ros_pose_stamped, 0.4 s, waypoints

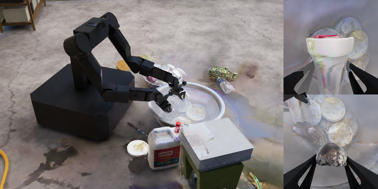R 507 48 151, 38 34 -86, 73 -68 5, 68. L 551 270 102, 37 6 -93, 79 -55 27, 81. Camera 871 -1465 1331, -28 78 -56, 94 34 0
right_pose: {position: {x: 0.5068, y: 0.0484, z: 0.1513}, orientation: {x: -0.881, y: -0.391, z: -0.253, w: 0.082}}
right_gripper: {position: 0.0684}
left_pose: {position: {x: 0.5513, y: 0.2699, z: 0.1019}, orientation: {x: 0.862, y: 0.470, z: 0.178, w: 0.062}}
left_gripper: {position: 0.0805}

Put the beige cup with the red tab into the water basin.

right_pose: {position: {x: 0.5062, y: 0.0637, z: 0.0925}, orientation: {x: -0.891, y: -0.377, z: -0.238, w: 0.088}}
right_gripper: {position: 0.0285}
left_pose: {position: {x: 0.5535, y: 0.2695, z: 0.0747}, orientation: {x: 0.860, y: 0.476, z: 0.171, w: 0.062}}
left_gripper: {position: 0.0399}
